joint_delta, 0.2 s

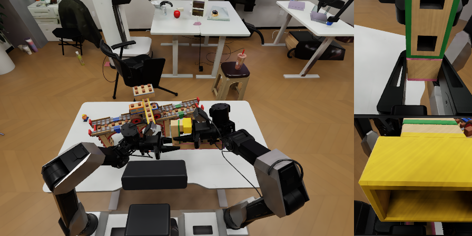R joints 22 90 -63 2 64 -13, 241 -72 292, 3 98 -17, 97 -7 -21, 31. L joints -43 110 -50 -62 -49 -15, 228 -74 242, -5 -100 5, -97 6 25, 31. Camera -86 -54 804, 62 -4 -78, -4 -100 1

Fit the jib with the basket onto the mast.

R500500499501500500469 L500503505479502500469
